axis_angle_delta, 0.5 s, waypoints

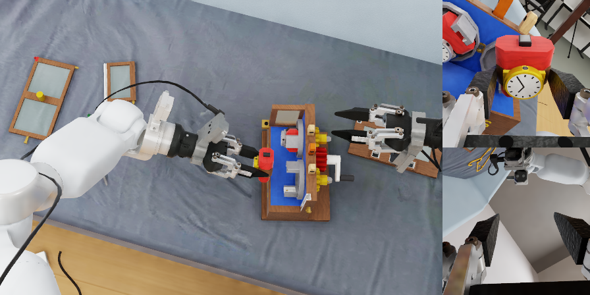R 533 -28 341, -11 98 -16, -85 -1 52, 55. L 471 83 184, 6 -97 -23, -84 -17 52, 47. Camera 85 59 1417, 31 9 -95, 27 -96 0

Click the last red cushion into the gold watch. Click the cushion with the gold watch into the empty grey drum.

right position: 0.0 0.0 0.0; gripper: 5.5
left position: -1.0 -0.5 -4.5; rotation: -0.02 0.13 0.99 2.6; gripper: 3.6
